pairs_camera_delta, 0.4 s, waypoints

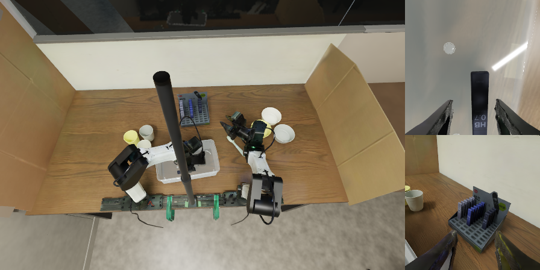R 109 -72 920, -73 -54 41, 66 -70 26, 39. L -71 176 1017, 13 49 86, 17 85 -50, 44. Camera 1007, 0 -48 -88

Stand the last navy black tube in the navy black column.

R: position x=+0 y=+0 z=+0 grip=+1 | L: position x=-12 y=+15 z=+9 rotation rx=-2.1 ry=-2.3 rz=+1.3 grip=-4
